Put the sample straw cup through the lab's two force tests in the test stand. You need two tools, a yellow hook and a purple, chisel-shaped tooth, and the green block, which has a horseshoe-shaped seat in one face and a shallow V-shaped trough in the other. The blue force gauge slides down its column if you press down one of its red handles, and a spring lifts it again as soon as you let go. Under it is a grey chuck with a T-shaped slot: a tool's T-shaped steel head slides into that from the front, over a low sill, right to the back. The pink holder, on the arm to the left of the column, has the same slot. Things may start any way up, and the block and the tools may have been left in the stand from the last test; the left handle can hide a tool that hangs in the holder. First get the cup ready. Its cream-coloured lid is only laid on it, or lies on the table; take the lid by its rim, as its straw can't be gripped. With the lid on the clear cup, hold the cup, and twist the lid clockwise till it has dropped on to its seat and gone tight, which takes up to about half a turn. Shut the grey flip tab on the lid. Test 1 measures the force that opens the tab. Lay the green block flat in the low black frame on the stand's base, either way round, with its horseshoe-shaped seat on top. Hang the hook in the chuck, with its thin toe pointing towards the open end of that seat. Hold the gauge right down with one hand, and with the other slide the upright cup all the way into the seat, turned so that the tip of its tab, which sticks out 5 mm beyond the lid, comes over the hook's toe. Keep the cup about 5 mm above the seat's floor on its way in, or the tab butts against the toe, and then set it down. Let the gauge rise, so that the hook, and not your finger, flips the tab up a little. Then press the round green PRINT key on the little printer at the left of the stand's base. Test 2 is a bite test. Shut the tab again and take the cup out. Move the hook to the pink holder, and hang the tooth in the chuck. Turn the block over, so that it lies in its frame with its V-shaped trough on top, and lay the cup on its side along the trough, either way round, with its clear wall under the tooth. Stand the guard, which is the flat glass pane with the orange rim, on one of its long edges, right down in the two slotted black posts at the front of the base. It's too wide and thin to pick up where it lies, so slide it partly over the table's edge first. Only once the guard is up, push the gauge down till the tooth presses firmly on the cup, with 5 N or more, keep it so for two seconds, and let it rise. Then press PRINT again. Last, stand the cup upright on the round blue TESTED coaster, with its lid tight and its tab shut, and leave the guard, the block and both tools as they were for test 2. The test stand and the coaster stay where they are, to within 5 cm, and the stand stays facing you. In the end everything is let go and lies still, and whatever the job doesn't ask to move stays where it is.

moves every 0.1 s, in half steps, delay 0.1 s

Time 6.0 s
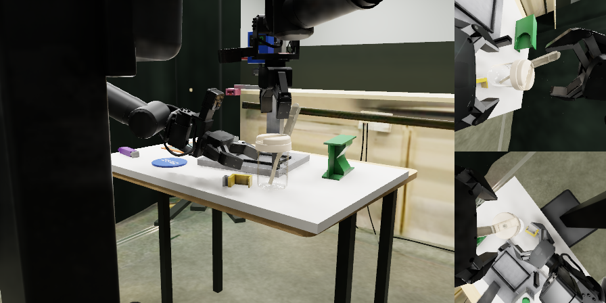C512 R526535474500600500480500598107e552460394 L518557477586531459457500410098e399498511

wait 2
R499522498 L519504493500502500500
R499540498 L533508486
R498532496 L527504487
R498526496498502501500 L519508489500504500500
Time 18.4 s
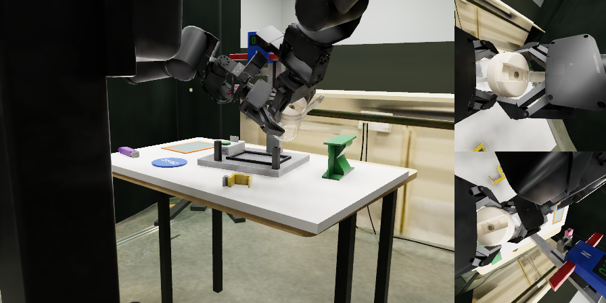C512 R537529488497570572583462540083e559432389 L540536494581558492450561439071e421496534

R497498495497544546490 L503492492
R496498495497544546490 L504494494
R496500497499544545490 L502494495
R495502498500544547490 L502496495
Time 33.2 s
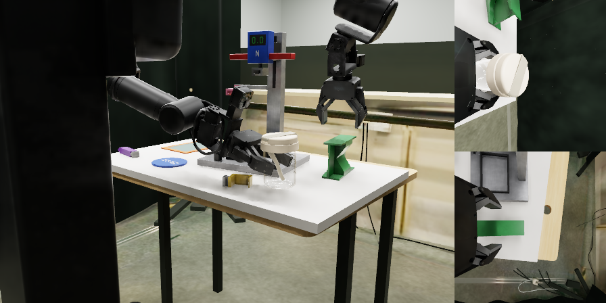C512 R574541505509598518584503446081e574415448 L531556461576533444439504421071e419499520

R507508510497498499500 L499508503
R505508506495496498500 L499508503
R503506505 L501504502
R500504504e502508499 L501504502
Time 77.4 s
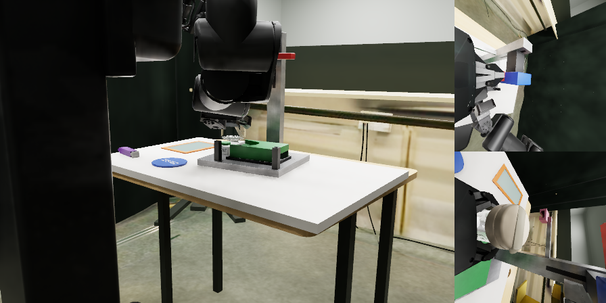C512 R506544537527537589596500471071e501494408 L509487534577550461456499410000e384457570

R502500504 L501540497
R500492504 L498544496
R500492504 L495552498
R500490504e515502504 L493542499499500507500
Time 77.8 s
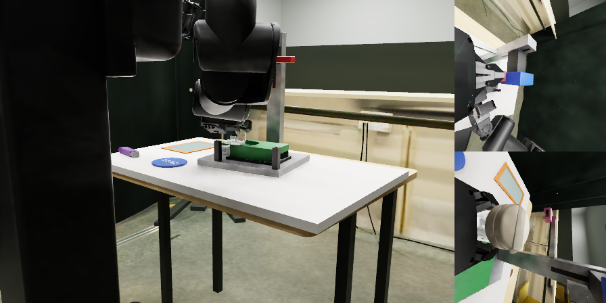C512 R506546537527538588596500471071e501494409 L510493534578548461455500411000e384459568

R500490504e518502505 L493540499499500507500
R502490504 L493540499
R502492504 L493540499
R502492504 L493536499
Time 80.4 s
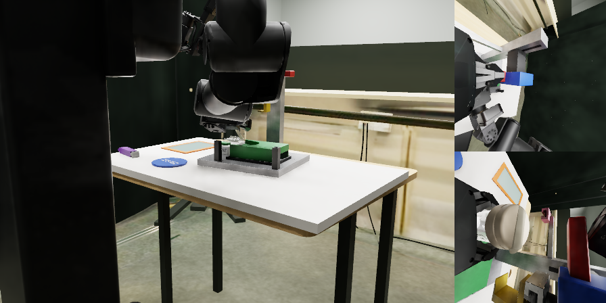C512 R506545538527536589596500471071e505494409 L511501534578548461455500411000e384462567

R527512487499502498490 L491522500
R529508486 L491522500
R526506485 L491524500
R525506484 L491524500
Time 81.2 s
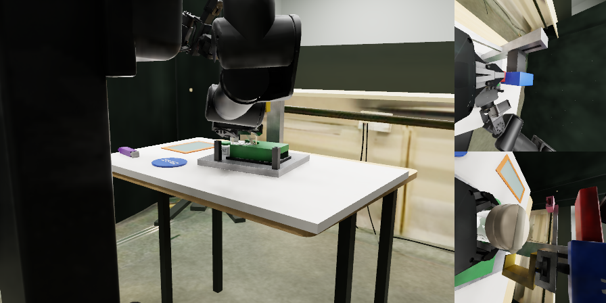C512 R514548533528537589595499470071e508492406 L511501534578548461455500411000e384462567

R513498494 L491522500
R507502497 L491522500
R504506498 L491524500
R502510499 L491524500
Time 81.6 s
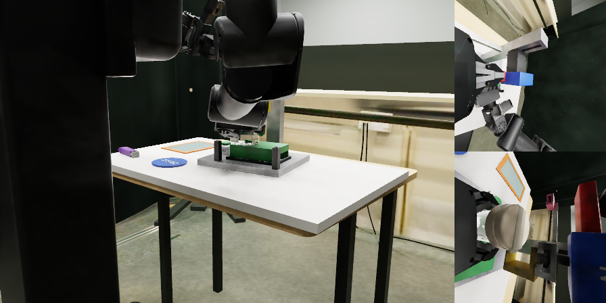C512 R515548532528536589595500470071e509492406 L511501534578548461455500411000e384462567

R502510499 L491522500
R502506499 L491522500
R500506500 L491524500
R500506500 L491524500
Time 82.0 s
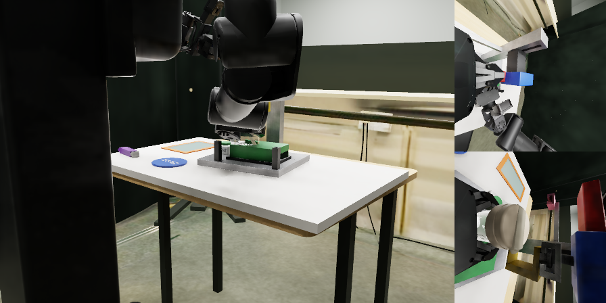C512 R515549532528536589595500470071e509492406 L511501534578548461455500411000e384462567

R502506499 L491522500
R502504499 L491522500
R502504499 L491524500
R502506499 L491524500
R502506499 L491522500
R502504499 L491522500
R502504499 L491524500
R502504499 L491524500
R502504499 L491522500
R502506499 L491522500
R502504499 L491510500
R502504499 L491496500
R502504499 L491484500
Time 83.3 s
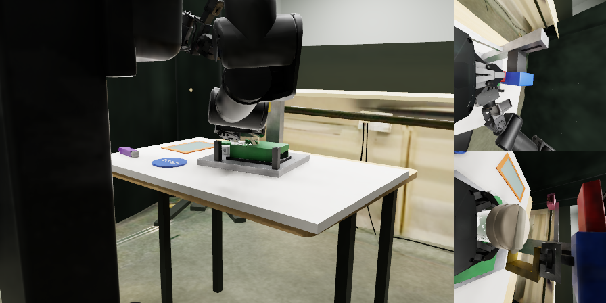C512 R515549532528536589595500470071e509492406 L510501533578549461455499411000e384462567

R502504499 L495476503
R502504499 L497472504
R502504499 L499470503
R502504499 L501470502
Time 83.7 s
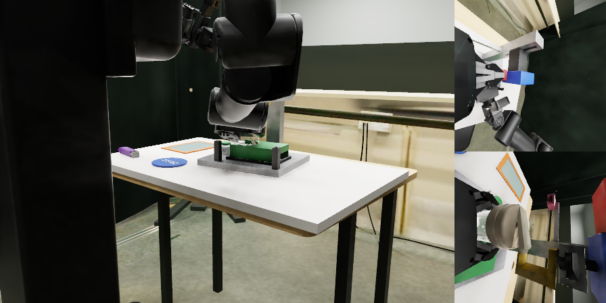C512 R515549532528536589595500470071e509492406 L509496533577550460455498411000e384459568

R502504499 L501468502
R502504499 L501450502
R502504499 L502434504
R502504499 L504452505
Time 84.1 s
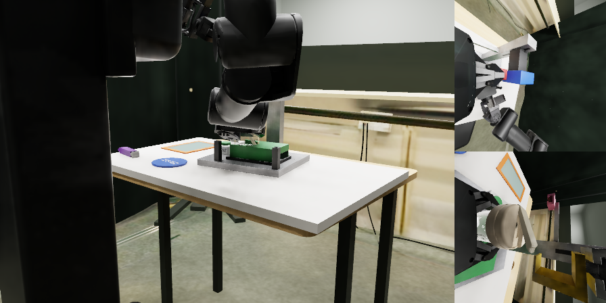C512 R515549532528536589595500470071e509492406 L509488533576551460455497411000e385457570

R502504499 L502480504
R502504499
R502504499
R502504499
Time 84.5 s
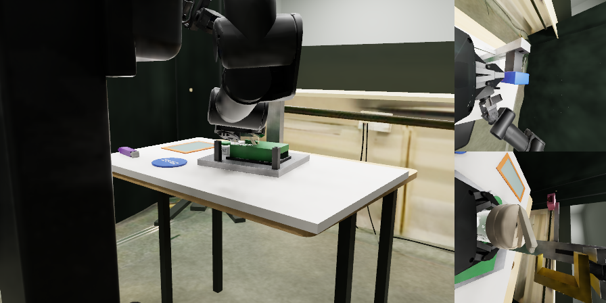C512 R515549532528536589595500470071e509492406 L509484534577551461455498411000e384455571

R502504499
R502504499
R502504499
R502504499
R502504499
R502504499
R502504499
R502504499
R502504499 L481486483501494502500
R502504499 L461474465502488504500
R502504499 L460474462501490502500
R502504499 L472490473501494502500
R502504499 L479502483499494503500
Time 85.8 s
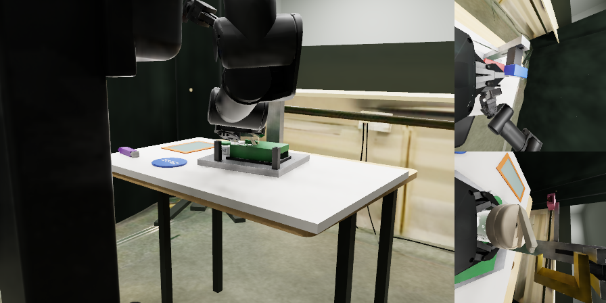C512 R515549532528536589595500470071e509492406 L503479528579552467462499407000e380451571

R502504499 L477526489500490504500
R502504499 L474544492500486504500
R502504499 L475564494499486507500
R502504499 L479574499499488507500
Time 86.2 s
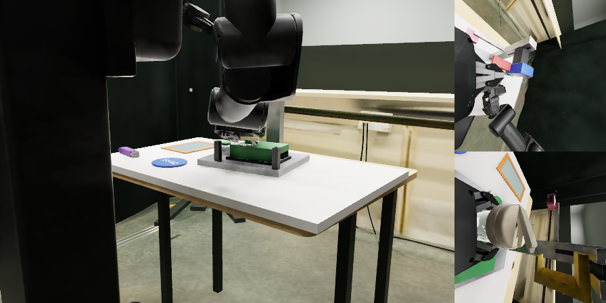C512 R515549532528536589595500470071e509492406 L499485527580554475470499405000e376450569

R502504499 L483576501498488505500
R502504499 L483580506497486508500
R502504499 L484580508497488508500
R502504499 L488578508498488505500
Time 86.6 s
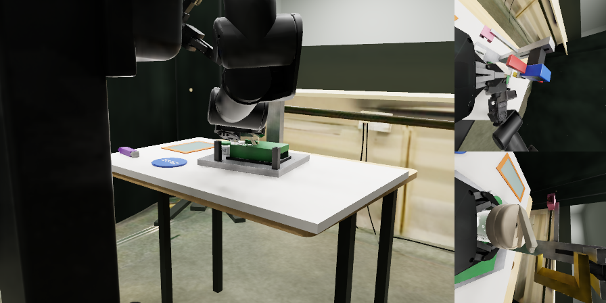C512 R515549532528536589595500470071e509492406 L496499529580557482479499402000e373453565

R502504499 L492548502497492504500
R502504499 L491548500497494504500
R502504499 L494562510502490504500
R502504499 L489580510499488507500
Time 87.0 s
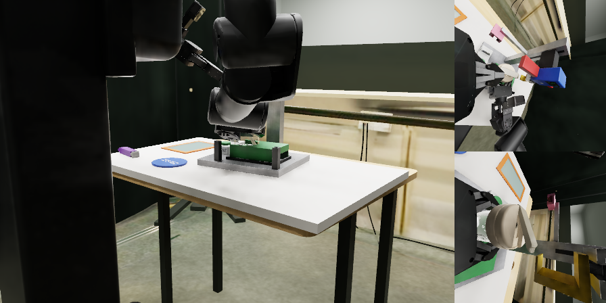C512 R515549532528536589595500470071e509492406 L495512531580559489487499401000e373457562

R502504499 L494576512498488505500
R502504499 L497576517500488504500
R502504499 L498576514498488505500
R502504499 L504574518498490505500
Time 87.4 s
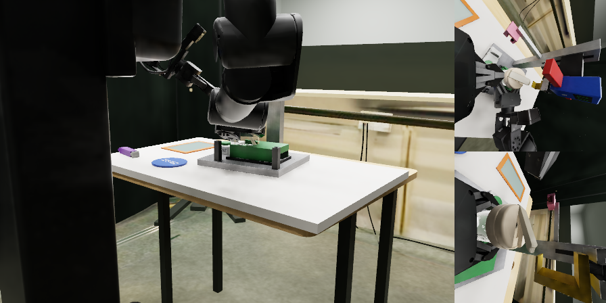C512 R515549532528536589595500470071e509492406 L494525534579561495494499400000e373463559

R502504499 L511572523500490504500
R502504499 L515568526500490504500e516544473
R502504499 L517566527499492503500e520544473
R502504499 L518562529499492503500
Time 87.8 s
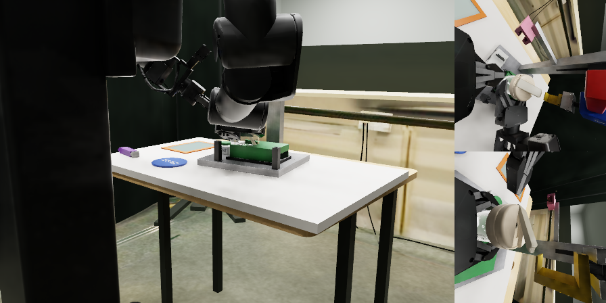C512 R515549532528536589595500470071e509492406 L497540540578563501502499400000e377471554

R502504499 L517556527502492504500
R502504499 L515538517
R502504499 L508532507
R502504499 L504532503498498501500
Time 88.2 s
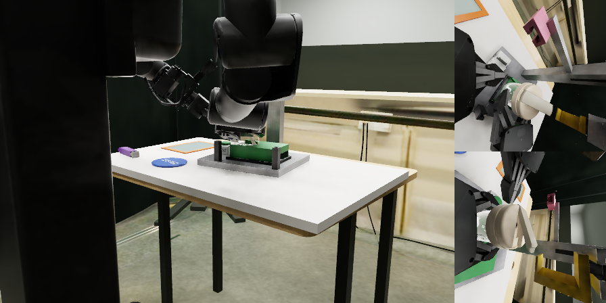C512 R515549532528536589595500470071e509492406 L500548544577564504505500400000e381476552

R502504499 L500530500
R502504499 L500524500
R502504499 L499522498
R502504499 L500520496
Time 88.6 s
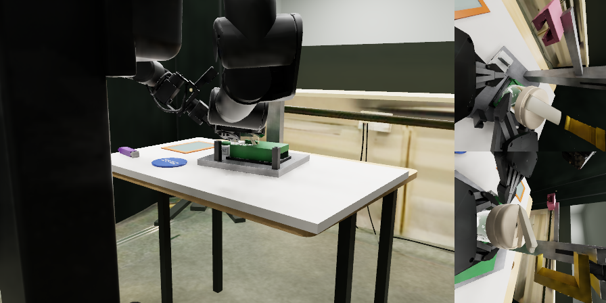C512 R515549532528536589595500470071e509492406 L501553545576564504507499400000e382478550

R502504499 L499516494
R502504499 L497516495
R502504499 L497518495
R502504499 L496518495
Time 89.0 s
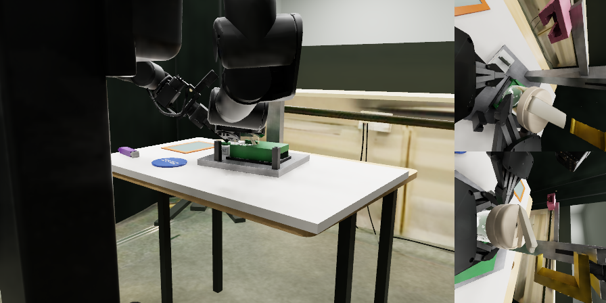C512 R515549532528536589595500470071e509492406 L501555545577564504507499400000e383480550

R502504499 L496514495
R502504499 L493512494
R502504499 L493512494
R502504499 L493512494
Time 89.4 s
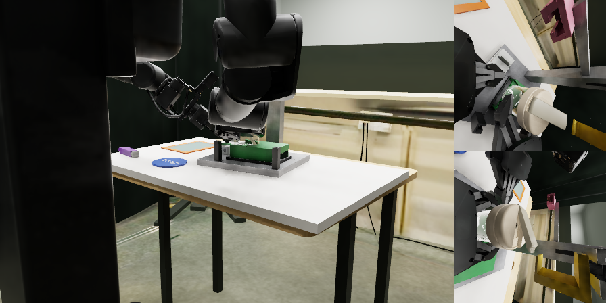C512 R515549532528536589595500470071e509492406 L501556545577563504507499400000e383480549

R502504499 L493512494
R502504499 L493512494
R502504499 L493512494
R502504499 L493512494
R502504499 L493512494
R502504499 L493512494
R502504499 L493512494
R502504499 L493512494
R502504499 L493512494
R502504499 L493514494
R502504499 L493516494
R502504499 L491488495
R502504499 L489460496
R502504499 L489430490500502496500
R502504499 L490414483501502488500
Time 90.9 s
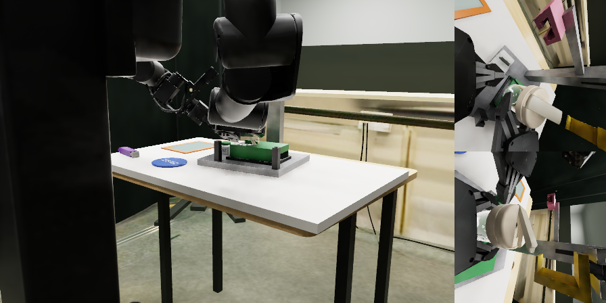C512 R515549532528536589595500470071e509492406 L500550545577564504506499400000e381477551

R502504499 L479410470500500482500
R502504499 L475406461500500478500
R502504499 L487410453501502475500
R502504499 L505410451501502473500
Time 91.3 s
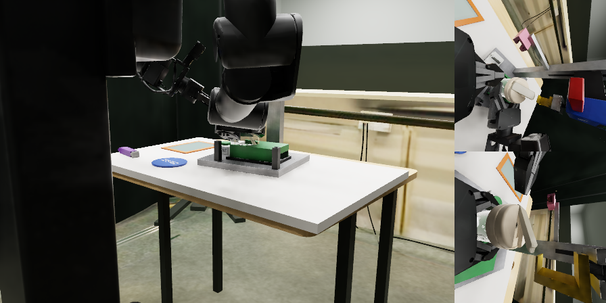C512 R515549532528536589595500470071e509492406 L497528539586550505506500400000e373470552

R502504499 L527428454499500474500
R502504499 L541446456500500476500e508536470
R502504499 L543472469499500483500e517540470
R502504499 L534490484498500492500
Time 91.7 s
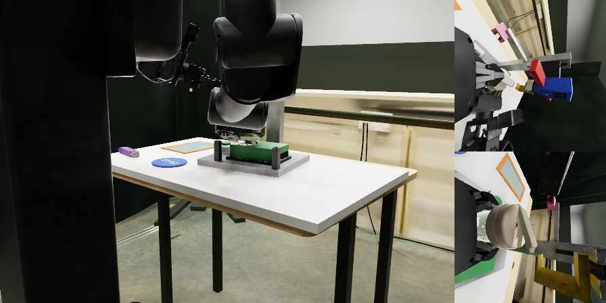C512 R515549532528536589595500470071e509492406 L504516531593535505506499400000e373473549

R502504499 L539508497
R502504499 L547516500
R502504499 L541520498
R502504499 L533522495
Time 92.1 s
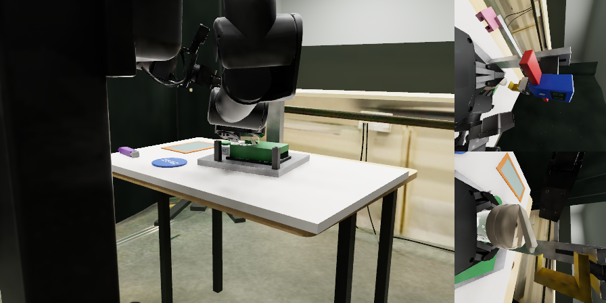C512 R515549532528536589595500470071e509492406 L511518531594535505506499400000e378478546

R502504499 L525528488
R502504499 L520528486
R502504499 L514522487
R502504499 L511518490
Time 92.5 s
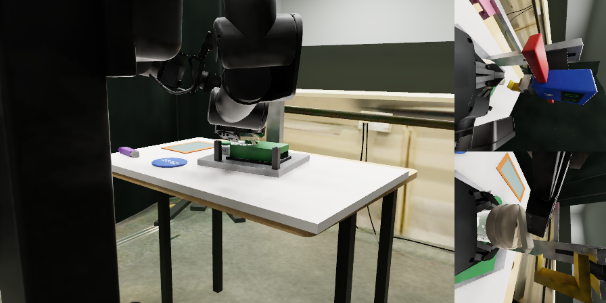C512 R515549532528536589595500470071e509492406 L516523529594535506506499400000e383483544

R502504499 L512516492
R502504499 L509516491
R502504499 L507514492
R502504499 L504510494
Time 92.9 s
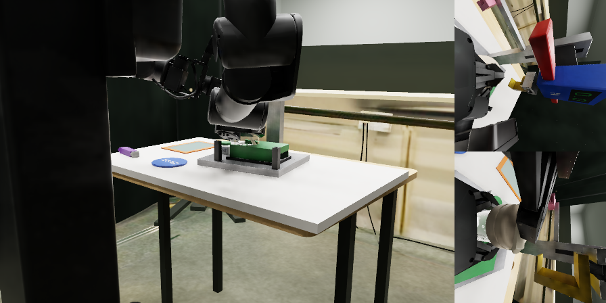C512 R515549532528536589595500470071e509492406 L518526528594535506506499400000e385485542

R502504499 L503510496
R502504499 L501516497
R502504499 L500518496
R502504499 L498516496
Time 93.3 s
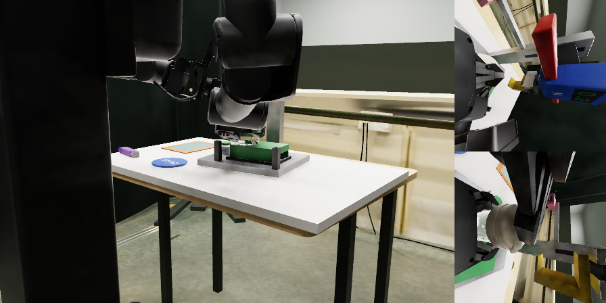C512 R515549532528536589595500470071e509492406 L519526528594533506506499400000e386486542

R502504499 L496516495
R502504499 L494516496
R502504499 L494516496
R502504499 L494516496
R502504499 L494516496
R502504499 L494516496
R502504499 L494516496
R502504499 L494516496
R502504499 L494516496
R502504499 L494516496
R502504499 L494516496
R502504499 L494516496
R502504499 L494522496
R502504499 L494528496
R502504499 L494526496
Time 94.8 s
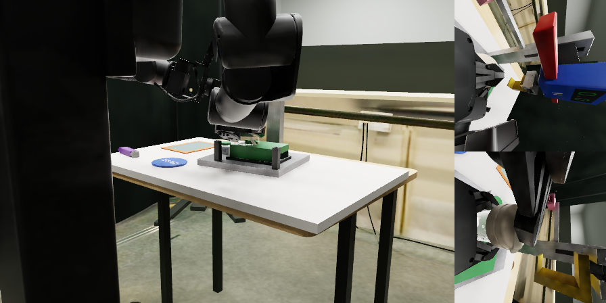C512 R515549532528536589595500470071e509492406 L520526528595532506506499400000e386486541

R502504499 L492526497
R502504499 L491526495
R502504499 L491526495
R502504499 L491526495
R502504499 L491526495
R502504499 L491526495
R502504499 L489526496
R502504499 L489526496
R502504499 L491526495
R502504499 L491526495
R502504499 L489526496
R502504499 L489526496
R502504499 L485508496
R502504499 L480490496
R502504499 L481486498
